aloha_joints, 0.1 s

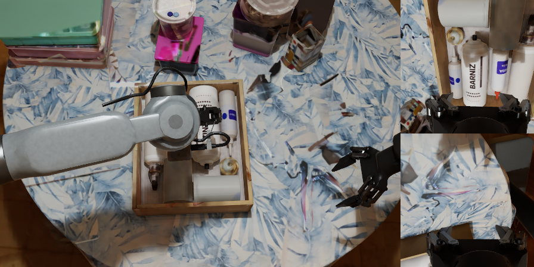R joints 81 26 -149 99 -124 1 55, 331 -303 180, -11 51 -85, -97 12 20, 85. L joints -19 -61 68 -102 39 -8 65, 508 -8 180, 38 -17 -91, 2 98 -18, 89. Camera 111 2 1066, 38 -2 -93, -5 -100 0
[-0.332, -1.066, 1.186, -1.784, 0.677, -0.137, 1.142, 0.99, 1.410, 0.449, -2.596, 1.735, -2.156, 0.014, 0.964, 0.95]

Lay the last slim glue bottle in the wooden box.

done
